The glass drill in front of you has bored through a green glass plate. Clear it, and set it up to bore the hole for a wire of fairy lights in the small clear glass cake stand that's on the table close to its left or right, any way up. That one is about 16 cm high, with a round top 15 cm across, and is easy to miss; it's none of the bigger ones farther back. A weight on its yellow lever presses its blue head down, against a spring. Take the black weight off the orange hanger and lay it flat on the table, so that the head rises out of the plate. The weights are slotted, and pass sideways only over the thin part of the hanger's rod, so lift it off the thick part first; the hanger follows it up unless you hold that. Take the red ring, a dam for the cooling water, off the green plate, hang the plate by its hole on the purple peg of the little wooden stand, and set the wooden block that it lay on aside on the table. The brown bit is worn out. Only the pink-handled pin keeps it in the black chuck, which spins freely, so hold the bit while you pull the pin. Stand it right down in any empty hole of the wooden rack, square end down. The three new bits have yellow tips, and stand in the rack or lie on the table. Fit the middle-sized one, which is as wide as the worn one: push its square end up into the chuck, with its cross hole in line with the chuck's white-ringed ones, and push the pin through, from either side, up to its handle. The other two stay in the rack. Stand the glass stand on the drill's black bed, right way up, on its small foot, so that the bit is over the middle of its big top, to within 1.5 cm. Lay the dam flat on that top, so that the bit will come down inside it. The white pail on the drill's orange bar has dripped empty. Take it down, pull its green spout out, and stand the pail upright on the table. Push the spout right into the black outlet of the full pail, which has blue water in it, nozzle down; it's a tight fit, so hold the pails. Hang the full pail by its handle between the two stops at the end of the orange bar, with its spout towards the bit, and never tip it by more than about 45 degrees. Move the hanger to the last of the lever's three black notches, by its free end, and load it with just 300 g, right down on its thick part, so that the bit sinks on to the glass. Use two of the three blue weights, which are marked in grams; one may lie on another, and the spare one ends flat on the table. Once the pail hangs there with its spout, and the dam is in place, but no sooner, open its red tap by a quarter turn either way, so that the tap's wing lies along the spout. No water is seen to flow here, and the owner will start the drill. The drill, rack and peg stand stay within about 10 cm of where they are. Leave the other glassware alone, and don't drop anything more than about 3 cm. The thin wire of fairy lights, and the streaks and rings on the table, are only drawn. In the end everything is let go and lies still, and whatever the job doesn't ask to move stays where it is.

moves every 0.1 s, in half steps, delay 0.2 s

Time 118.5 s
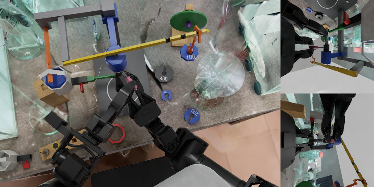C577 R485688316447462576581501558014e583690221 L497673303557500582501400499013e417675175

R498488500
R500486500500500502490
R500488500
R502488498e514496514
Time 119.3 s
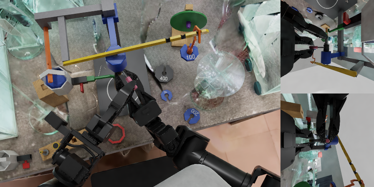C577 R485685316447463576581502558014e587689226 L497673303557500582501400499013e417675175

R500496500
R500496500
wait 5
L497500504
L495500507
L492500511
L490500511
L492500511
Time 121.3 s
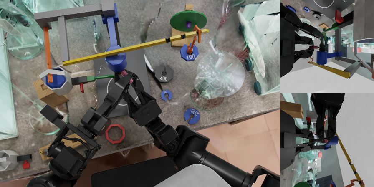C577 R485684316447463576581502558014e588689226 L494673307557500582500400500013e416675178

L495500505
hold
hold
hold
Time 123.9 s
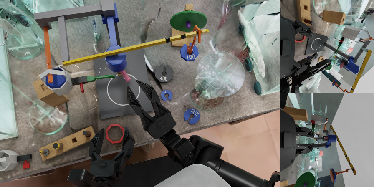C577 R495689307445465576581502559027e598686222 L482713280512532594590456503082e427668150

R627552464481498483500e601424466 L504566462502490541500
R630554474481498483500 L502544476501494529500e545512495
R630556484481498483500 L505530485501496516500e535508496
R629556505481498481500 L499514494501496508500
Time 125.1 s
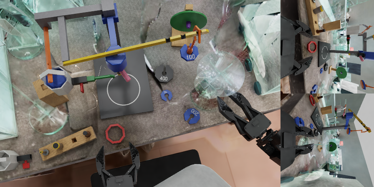C577 R567718307437514576577501563029e641647224 L481732268486529595599501514082e444673147

R514506504
R508504501
R508504501
R506502503
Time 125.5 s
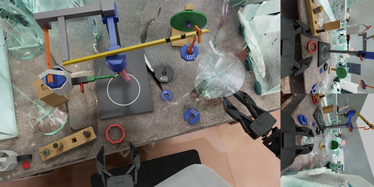C577 R572720308437518576577501564029e641645225 L481732268486529595599501514082e444673147

R503500505
hold
hold
hold
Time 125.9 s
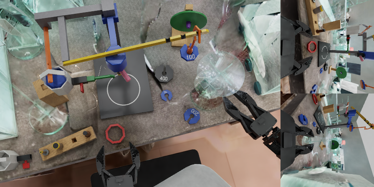C577 R573721308437518576577500564029e641645226 L481732268486529595599501514082e444673147

hold
R490500515 L497514518
R477500531 L492528535
R465494539 L489534541
R465492541 L488532539
R470490536504500501500 L491526529
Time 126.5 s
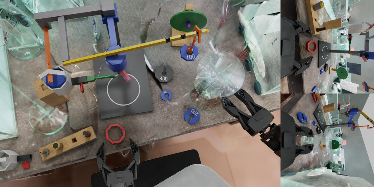C577 R572722311438519576577500563029e641646226 L481735271487529595599501514082e445675149

R475492530 L491520519
R485494516502500502471 L494512509500500500460
R491494505500500502471 L495504503500500500460
R496496501500500500479 L496502499500500500460
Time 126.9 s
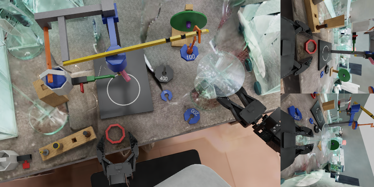C577 R566721318438519576577499563029e640649227 L480740277486529595599501514082e447679154

R496498499500500500495 L496502499498500500460
R498498500500500500495 L496502499498500500460
R498498500500500500495 L496502499500500500460
R498480500 L496476499
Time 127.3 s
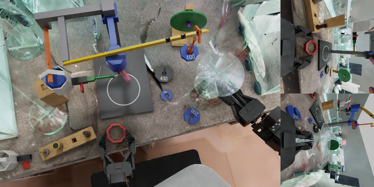C577 R565721318438518576578499563005e640648228 L479740278487529595599501514065e447679154

R498460500 L494450499
R479454495 L483414505
R459458489 L470398507e475466466
R431472477502502502496 L462384512e473464465
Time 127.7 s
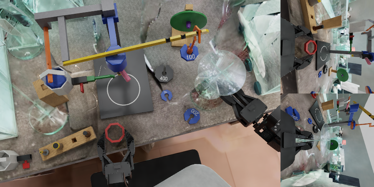C577 R565717318439520577578499563005e641645229 L478734278487530594599501514065e444677152

R417482473e492528476 L458384511
R404482468503502505496e485544469 L462390512
R411480474503506505496 L466400511
R409478473503504505496 L477428506
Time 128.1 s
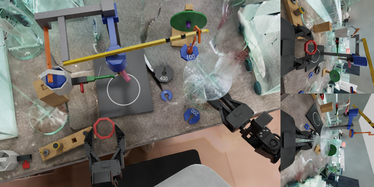C577 R552715312440520577579498562005e641646227 L471712280487530594599501514065e438671147

R405478473503504505496 L485450504e498490489
R405480473503504505496 L494478501e505496493
R405478473503504507496 L496492501
R415480474501504506496
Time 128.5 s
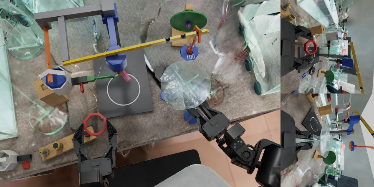C577 R534714306443520580581498559005e636656222 L467700281487530595599501514065e435668145

R421480477e455552466
R442480485e464540472
R463482492503502505496
R484488499
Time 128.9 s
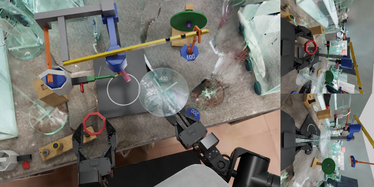C577 R518713301444520580582499557005e628666217 L467699281487529595599501514065e435668145

R492490501
R497490504
R497488504
R497490504
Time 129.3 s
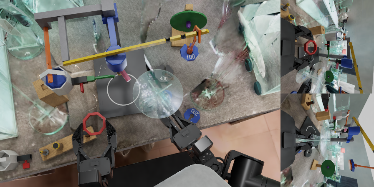C577 R515713299444519581582499557005e625669215 L467699281487529595599501514065e435668145

R498492502
R498496502
hold
hold
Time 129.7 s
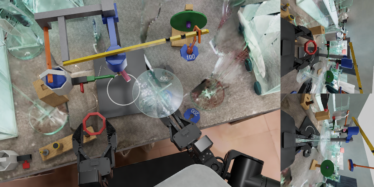C577 R515712300444518581582499557005e625669215 L467699281487529595599501514065e435668145

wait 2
R478508509
R456516519
R443518525
R441516529498502500496
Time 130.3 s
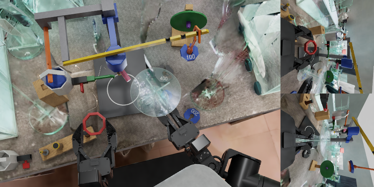C577 R514712301445517581583499556005e624670215 L467699281487529595599501514065e435668145

R441510529
R443504529
R443504529
R443504527e442530507
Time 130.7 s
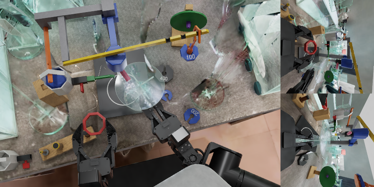C577 R501715307445518582583500556005e612680217 L467699281487529595599501514065e435668145

R448502524e444526505
R453504525
R473508518
R487514504
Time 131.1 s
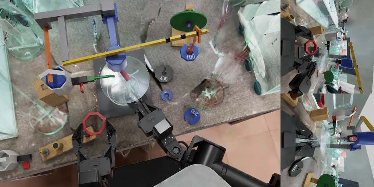C577 R489715312445518582583500556005e601685219 L467699281487529595599501514065e435668145

R498514500500498498522
R498506498500498498522
R500506498498500498518
R503514496498500498507
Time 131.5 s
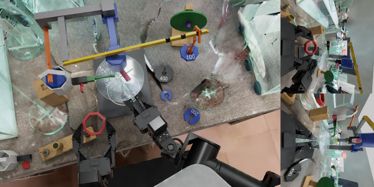C577 R487716314445517582583499556013e598687220 L467699281487529595599501514065e435668145

R503516496
R503518496
R501510496
R501508496
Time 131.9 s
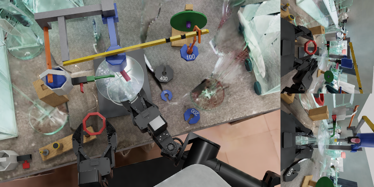C577 R487716314445517582583499556025e598687220 L467699281487529595599501514065e435668145

R501504496
R500504498
hold
hold
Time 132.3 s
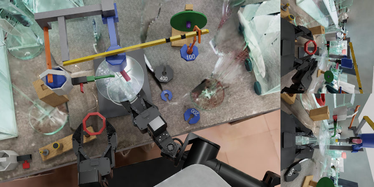C577 R487717313445517582583499556025e598687220 L467699281487529595599501514065e435668145

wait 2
R516500476
R532500454
R548506441498494498540
R559506439496490497540
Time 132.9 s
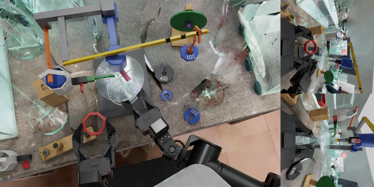C577 R488717312445517582583499556025e599686220 L467699281487529595599501514065e435668145

R582516456495470493534
R599524473496452489516
R621526493498448486506e614396545 L510470512500508500490
R619528489496446485500e586400542 L519442523500516500490
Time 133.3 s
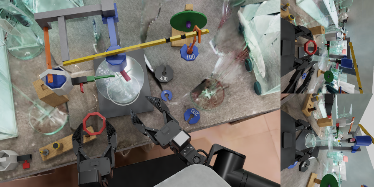C577 R502719299432521570572500570064e618675218 L467699281487529595599501514065e435668145

R623530489496446485500 L540452563504520501490
R623532491496446485500 L562486593504524501490
R620532495496448485500 L566502596502520500490
R618528499498448486500 L555506586502516500490
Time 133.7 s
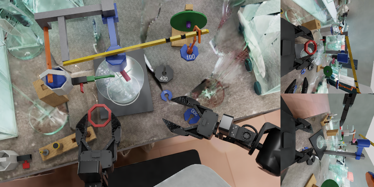C577 R525725294411529535536498593067e635656228 L474694289498531595600501502065e434673152

R599522502500456488500 L543504560502512498490
R582518507500466490500 L526504539502508500490
R552510504499478494500 L515502519
R531506509500488498500e489518504 L505502507
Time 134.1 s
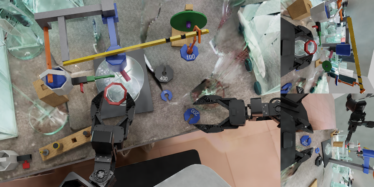C577 R546730290408538500500500600067e637652235 L483695304508530595600501491065e438683168

R512502504e492514497
R501500508
R499498504
hold
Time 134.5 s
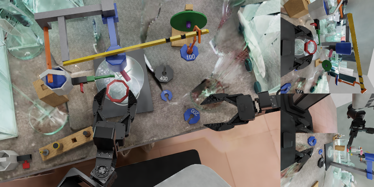C577 R552732290409540491491500600067e635655236 L484695305509530595599501490065e438685170

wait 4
R482514501 L502506514
R465530501500498500500 L503514529
R460534500 L504510541
R465532501500498500500 L505504545
R476524500 L505500543
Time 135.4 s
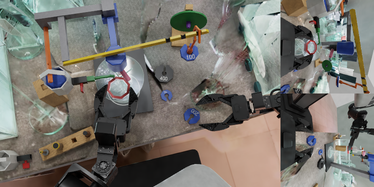C577 R549734291409540491490500600067e633658236 L485697308510530595599501489065e439685172

R484516499 L504500541
R494510501500500500460 L502502525
R498504500500500500460 L500504510
R500500500500498500460 L502504502
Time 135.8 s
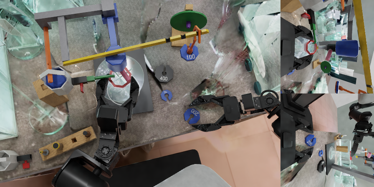C577 R544740291409540491490500599063e628663237 L486697317510530595599501489065e442688181

R498500500500500500460 L500504500
R498500500500500500460
R498500498500500500460
R500474500
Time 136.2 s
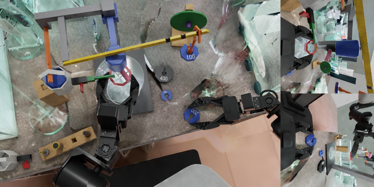C577 R544740291409540490489500599054e628663237 L486697318510529595599501490065e442689182

R500450502500504500490
R496422514502520500490
R492410515500534500490
R490398515500542500490
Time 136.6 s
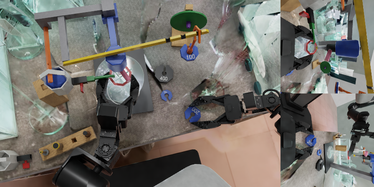C577 R544734292409540495494500600054e633656237 L486697318510529595599501490065e442689182

R487394516500548500490e547346526
R491390519498546500490e514322577 Le489498506
R493386521498542502490 Le489498506
R503392531496532499490
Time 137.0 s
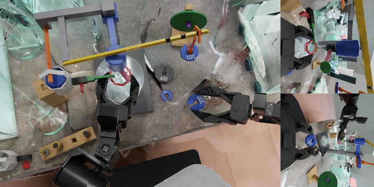C577 R543712300413540528530498596054e643629240 L486697318510529595599500490065e442689182

R509398534496526499490
R514390551500524498490
R513386555500520500490e444372509
R509386558502522500490
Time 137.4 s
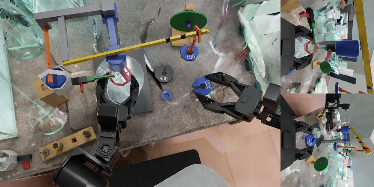C577 R544690308422540548553500585054e635596255 L486697318510529595599501490065e441688182

R502388553502526498490
R491400543502526500490
R484412534502524500490
R484438522502516500490
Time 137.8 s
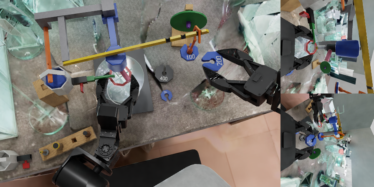C577 R546670319431541560566500576054e625575255 L486697318510529595599501490065e441688182

R486456512504508501490e488474476
R493480507e500492486
R495488503
R498496502
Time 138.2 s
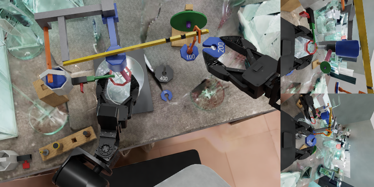C577 R544658324439540569575500566054e619564249 L486697318510529595599501490065e441688182

R498496502
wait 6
R482500499498500500490 L500502500500500500514
R462500500496498499490 L500502500500500500512
R452502496 L500502500500500500510
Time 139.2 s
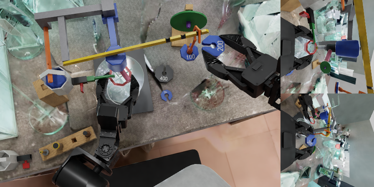C577 R544657324440540569575500566054e619564249 L486697318510529595599501490066e441688182

R456502499 L502494500
R458504499 L500486476
R458502499 L496478451
R474522496 L482476436502496500500
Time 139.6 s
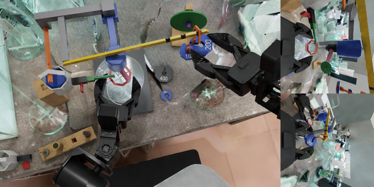C577 R536657325440541568575500566054e617564252 L486699318510530595599501490076e441688182

R488542496e516544537 L466474436504492501500
R500554500e523554536 L433474441510480500460
R502552500 L403476446514470500460
R506556499 L407486451510472502460
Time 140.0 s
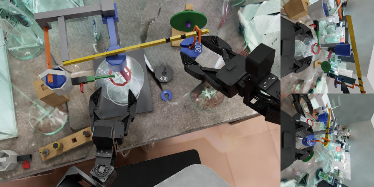C577 R531661325439540568575500567054e618570260 L481693305505527596600501495073e437683169

R508558501 L420486459510478502471
R508568499 L444486473508484501484
R506572499 L460494481504490501492e509484471
R505574497 L481494493502494500500e509494483
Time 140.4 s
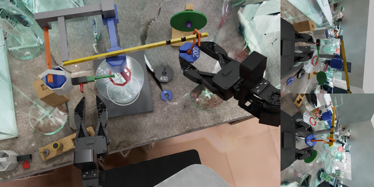C577 R532671325439540568574500567054e621581266 L464690296488519597599501512028e434676156

R503574496e519576519 L490496498
R501564496e516564513 L498494502
R500552498 L500494502
R498538498 L500494502
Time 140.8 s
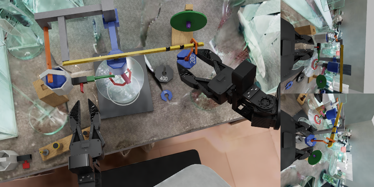C577 R532683325439540568574500567054e623593271 L460690294484519597599502516023e435675153

R499532496 L498494502
R500518498 L498496500
R500510498 L498496500
R500504498
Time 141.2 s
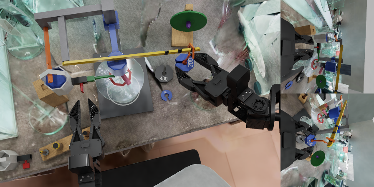C577 R532691325439541568575500567054e624601273 L460689294484518597599501516023e435675153

R500504498
hold
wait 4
R500500498500500500515 L497504520
R500500498500500500515 L493508541
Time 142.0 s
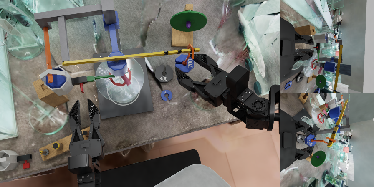C577 R532691325439541568575500567054e623601274 L460689294484518597599501516023e435675153

R500500500500500500513 L491508545
R502500500500500500506 L492506539
R514492486 L497504522500500500477
R527484470 L499502508500500500477
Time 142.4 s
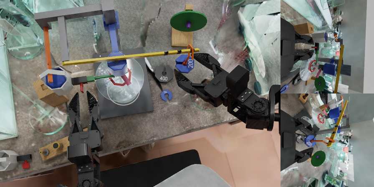C577 R532691325439541568574500567067e624601273 L459690301484518597599501516023e436678158

R539478458 L502502502500500500485
R548476453 L502502500500500500495
R550486453 L502502500500502500495
R548498455 L502502500500502500495
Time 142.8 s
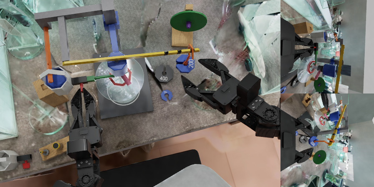C577 R537688318438540568574500567067e627598268 L459690303484518597599501516006e437680160

R537502470 L500502500503500482495
R526504480 L500502500506500464495
R512500490e506496489 L496504499507500444495
R505500497 L496504499509498429495
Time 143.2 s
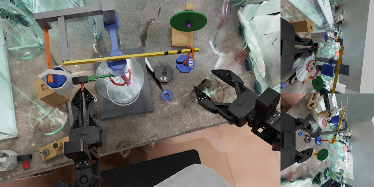C577 R545687310439540568574501567067e630594264 L459690303486517598598492515006e438679159

L492506497510498425495e555498472
L492506497512498423495
L490508496510496423495
L492506497511498421495
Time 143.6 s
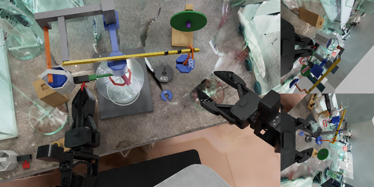C577 R546687310439540568574500567067e630593263 L460689303496514599581442511006e447679154

L494504499512498423495e501498496
L490506498510498425495e488498500
L498500500510500437495
L498500500508500449495
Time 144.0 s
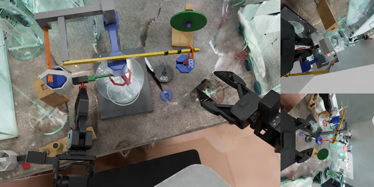C577 R546687310439541568574500567067e631593262 L459690303500506600534406506006e452679152

L496500499506498464495e486500502
L494502499503498478495e475498504
L502498500504502490495
hold
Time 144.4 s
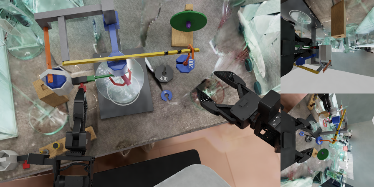C577 R546687310439541568574500567067e631593262 L459691303501501600500400501006e451679152

hold
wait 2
L498498500500500500515
L498498500500500500515
L500498500500500500513
